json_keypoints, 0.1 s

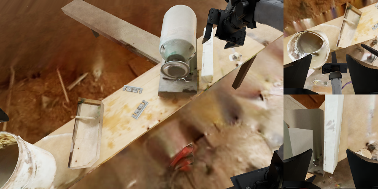R 481 -327 120, 56 6 -83, -36 -88 -31, 87. L 273 357 327, 50 0 -87, 1 -100 0, 87. Camera 14 -8 670, 52 1 -85, -24 -96 -15
{"right": {"points": [413.4, -333.5, 219.4, 500.0, -279.7, 136.6, 461.1, -373.8, 103.8]}, "left": {"points": [212.7, 356.7, 431.3, 273.2, 303.4, 327.5, 272.2, 410.4, 327.2]}}

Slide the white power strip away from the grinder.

{"right": {"points": [420.2, -326.6, 202.5, 506.0, -271.8, 119.5, 466.6, -365.4, 85.9]}}
